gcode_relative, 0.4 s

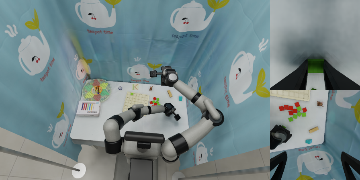R 474 -134 418, 31 0 -95, 95 2 31, 89. L 382 -234 12, 0 0 -100, -71 70 0, 24. Camera -185 45 1314, 52 2 -85, 8 -100 2

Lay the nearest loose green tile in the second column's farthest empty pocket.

T2 G91 G1 X1.3 Y0.5 Z26.5 A-0.3 B-0.5 C-0.1 S19.1
